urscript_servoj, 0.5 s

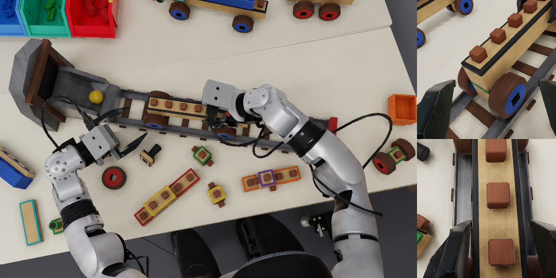R joints -75 -27 50 33 32 39 45, 378 21 68, 24 66 -71, 94 -33 0, 43. L joints -49 47 -15 56 -30 -23 -78, 369 179 100, 48 -83 -28, -87 -41 -27, 59. Camera 138 62 822, 23 -4 -97, -17 -98 0
servoj([-1.3089, -0.4794, 0.8681, 0.5796, 0.5642, 0.6862, 0.7809]) # right
rq_move(122) # right
servoj([-0.8578, 0.8271, -0.2590, 0.9802, -0.5160, -0.4069, -1.3535]) # left
rq_move(71) # left

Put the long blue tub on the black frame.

servoj([-1.3029, -0.6317, 0.8275, 0.3877, 0.6253, 0.7882, 0.8177]) # right
rq_move(120) # right
servoj([-0.6569, 0.9342, -0.2231, 0.6683, -0.5826, -0.2074, -1.1605]) # left
rq_move(75) # left
